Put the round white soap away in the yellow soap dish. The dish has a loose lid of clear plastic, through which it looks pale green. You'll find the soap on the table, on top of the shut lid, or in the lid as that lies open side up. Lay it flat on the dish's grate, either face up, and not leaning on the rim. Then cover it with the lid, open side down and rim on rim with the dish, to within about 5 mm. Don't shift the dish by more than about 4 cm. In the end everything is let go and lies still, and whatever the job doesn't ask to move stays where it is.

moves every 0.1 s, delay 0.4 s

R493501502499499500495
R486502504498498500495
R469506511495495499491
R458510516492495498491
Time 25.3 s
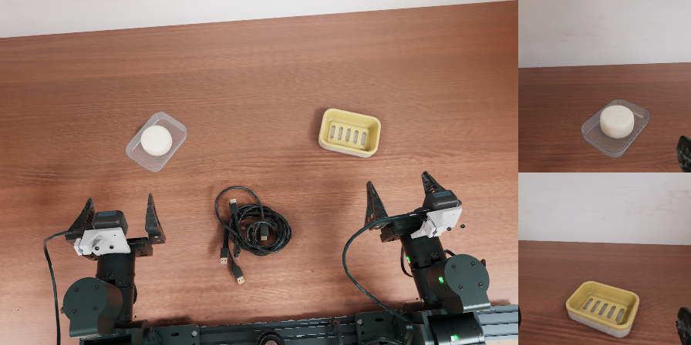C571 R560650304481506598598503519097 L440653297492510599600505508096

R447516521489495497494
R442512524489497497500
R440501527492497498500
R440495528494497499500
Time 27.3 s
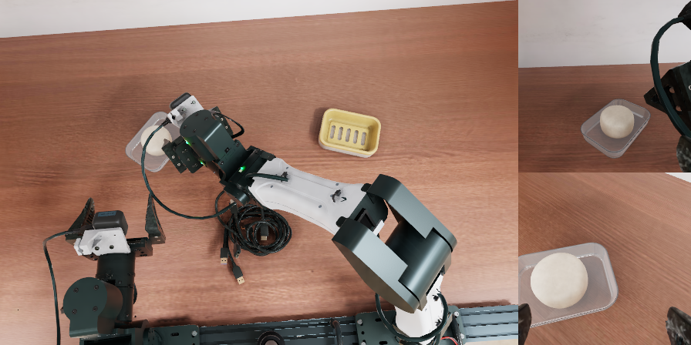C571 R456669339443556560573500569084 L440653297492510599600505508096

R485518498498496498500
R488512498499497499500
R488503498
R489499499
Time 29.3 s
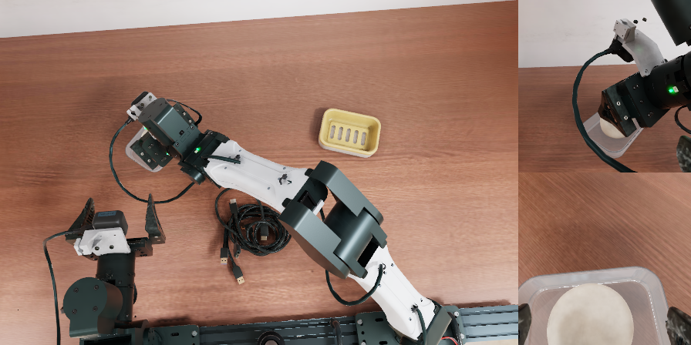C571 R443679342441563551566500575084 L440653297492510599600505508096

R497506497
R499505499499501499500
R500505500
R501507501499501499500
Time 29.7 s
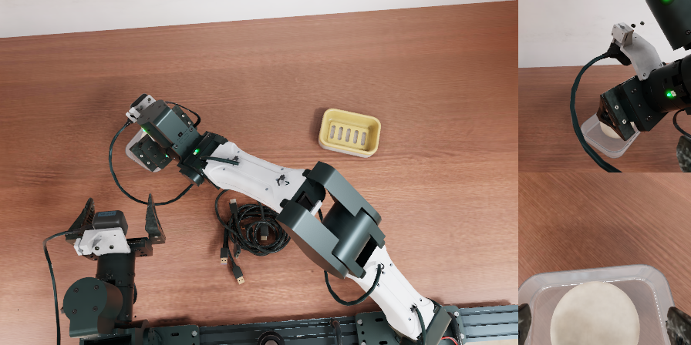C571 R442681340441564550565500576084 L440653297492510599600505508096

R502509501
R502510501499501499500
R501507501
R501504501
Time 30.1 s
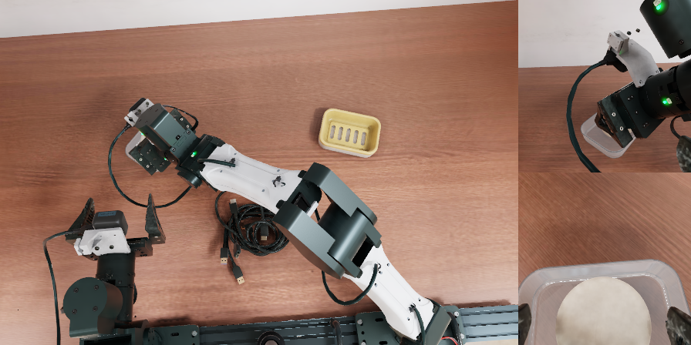C571 R441683340442565549565500576084 L440653297492510599600505508096

R501501501
hold
hold
R501500501500501500495
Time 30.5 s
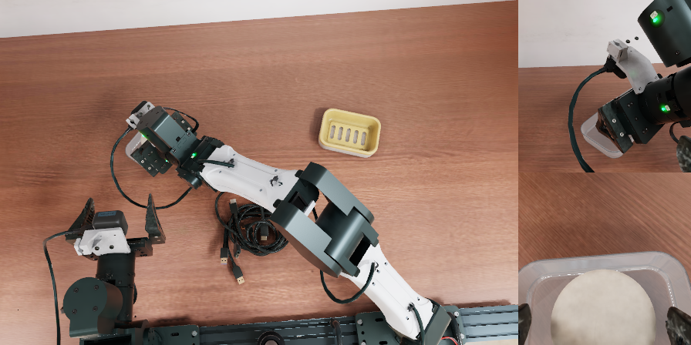C571 R441686340443566549565500576084 L440653297492510599600505508096

R501500501500501500495
R501500501500501500491
R501500501500501500491
R501499501500501500491
R501499501500501500491
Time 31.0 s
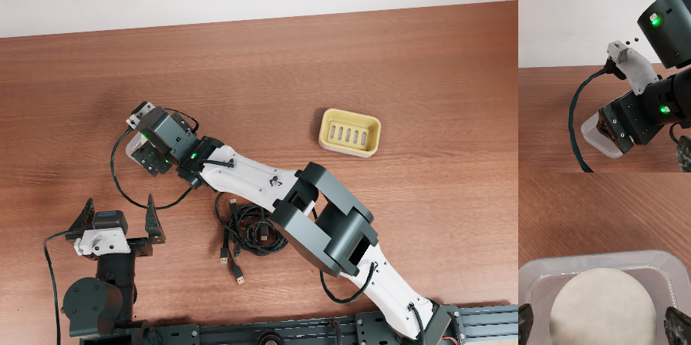C571 R441686340443566549565500576079 L440653297492510599600505508096

R501500501500501500491
R501500501500501500491
R501499501500501500495
R501500501500501500495
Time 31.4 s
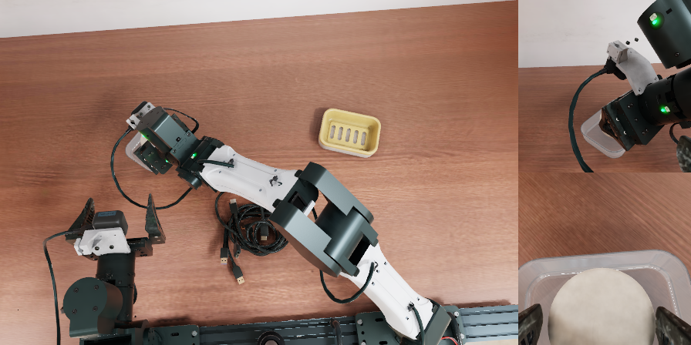C571 R442686340443566549565499576066 L440653297492510599600505508096

R500495501500501501495
R500490502501501501506
R499477502502501503500
R498464503504501505500
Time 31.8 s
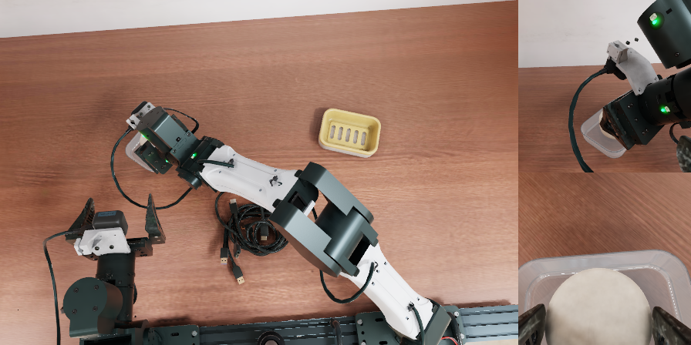C571 R442686340443566549565499576065 L440653297492510599600505508096

R503452504505503507500 L499502507497502501495
R509439505506504509500 L497505514495503503495
R528436506507509510500 L495513528487507505491
R546438509507515510500 L494516539482512508491
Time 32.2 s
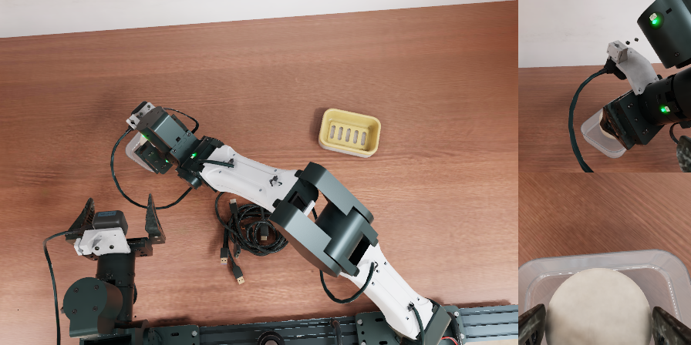C571 R442686340443566549565499576065 L440653297492510599600505508096

R567452511505521508500 L494516553479518509491
R583467516503525506500 L494508562480523510491
R594476519502528505500 L494505570482529508491
R596478519503529505500 L493505574483532506491
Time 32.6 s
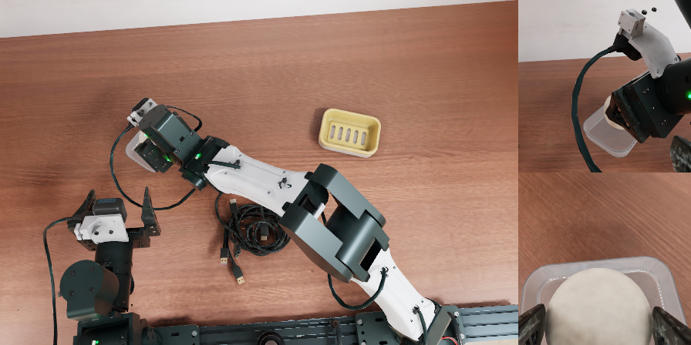C571 R445676338441561553567500574065 L438660305493524597600508505085

R594476517504529505500 L493505574486533501491
R592476514504529505500 L494506571489533498491
R590477513505528506500 L495509556494528495491
R588478512505527506500 L497511543498522494491
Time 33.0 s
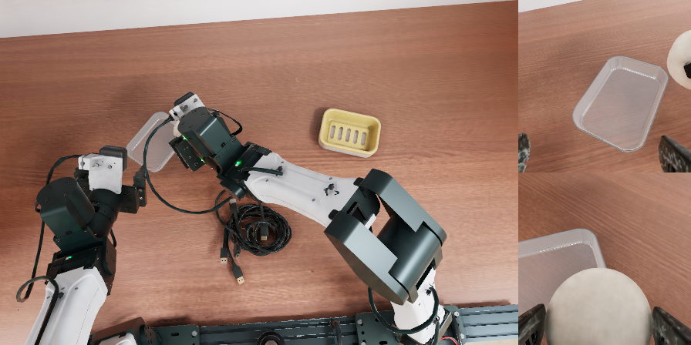C571 R470673340453560565582501558065 L434669325513556582597509479071

R590481511505527505500 L500513524499515495491
R592482510505527505500 L501514513499510495491
R593483509505528505500 L500510507500506496491
R594484507506528504500 L498507506501503497491
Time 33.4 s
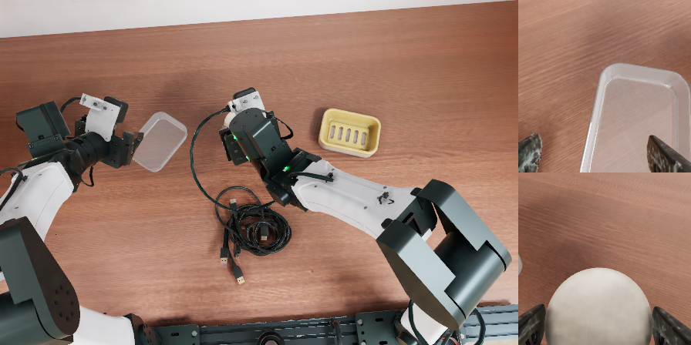C571 R496671343470558575593503535065 L432677344536568563588496453057

R590486505506527504500 L497501507502502498491
R587489503505525503500 L497497507502501498493
R572497501503521502500 L496495507503501498500
R558505499501517501500 L496494508503501498500
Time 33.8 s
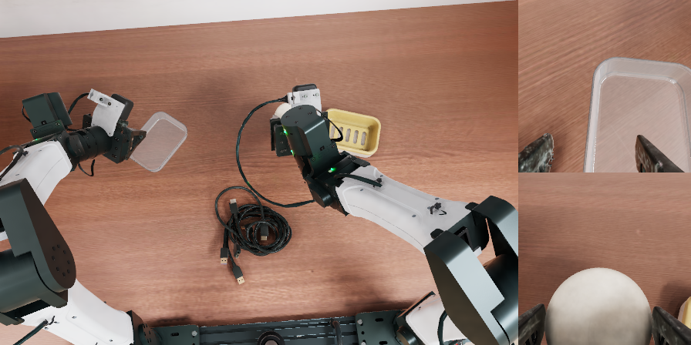C571 R523669346489557582599505510065 L433683345543570557585491447044

R538514496498512499500 L496495507503501498500
R525520495496508498500 L496495507503501499500
R517521494496506498500 L496495507503501499500
R516519494496505498500 L496495507503501499500
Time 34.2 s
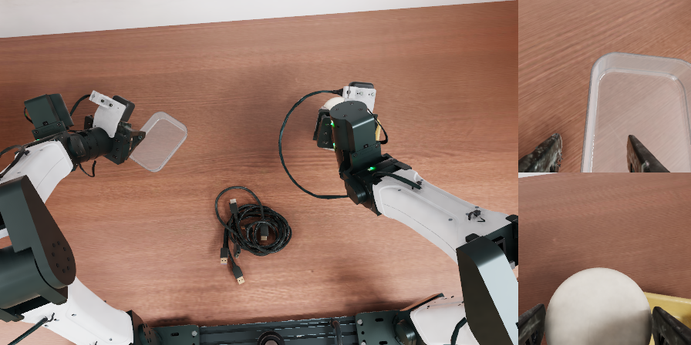C571 R545670348505556583599506490065 L433684345543570557584491447037

R515510495498505499500 L496495507503501498500
R515505496500505499500 L496495507503501498500
R514503496500505499500 L497496506
R514503496500505499500 L498497505
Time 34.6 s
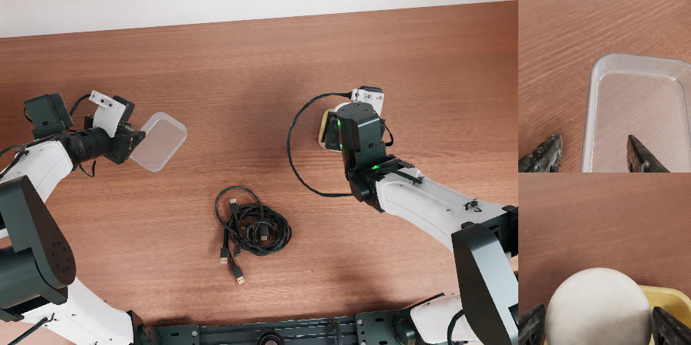C571 R548676347508560580599504487065 L433684345543570557584491447037

R514502496501505499500 L497497505
R514502496501505499500 L497497505
R514502496501505499500 L497497505
R514503496500505499500 L497497505
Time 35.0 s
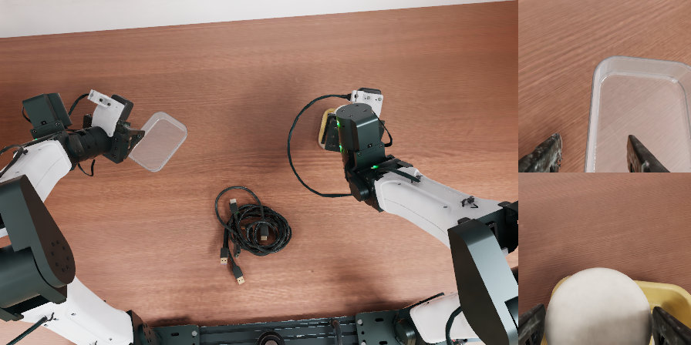C571 R548676347509560579599504486065 L433683345544569557584491447037

R514503495500505499500 L497497505
R514503496500505499500 L497497505
R514502496500505499500 L498497504
R514502496500505499500 L500498503
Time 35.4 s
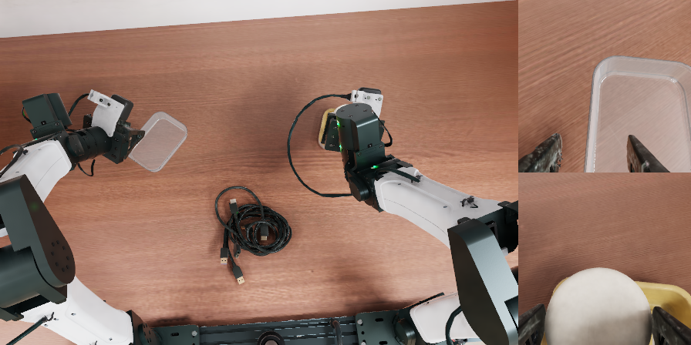C571 R548676347509560579599504486065 L433683345544569557584491447037

R514502496500505499500
R514502496500505499500
R514502496501505499500
R512502495500504499500
